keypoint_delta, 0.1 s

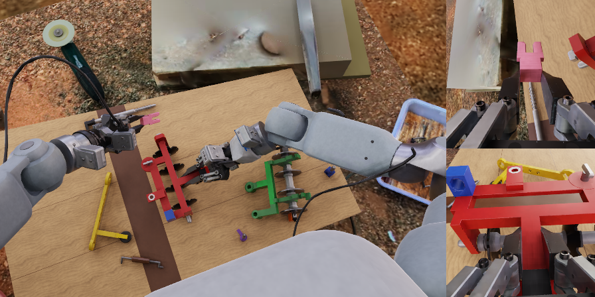R -96 1009 255, -81 50 -31, -35 0 94, 18. L -200 943 389, 50 64 58, 7 64 -76, 20. Camera 1213, 0 95 32, 100 0 0

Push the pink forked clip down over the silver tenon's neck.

R500500500494500517507500484 L517478534491508489506533458
